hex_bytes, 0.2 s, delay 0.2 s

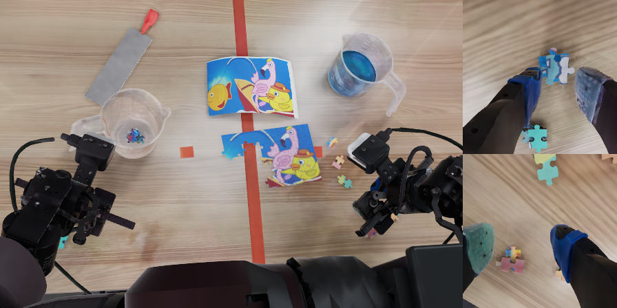R 353 809 216, -15 98 16, 71 -1 70, 36. L -77 836 194, 8 98 20, 94 -1 -33, 22. Camera 853, 16 93 32, 99 -17 0

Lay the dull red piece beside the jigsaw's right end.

7AB7E47EB7F87F786B9A18078087D4800809804CBE
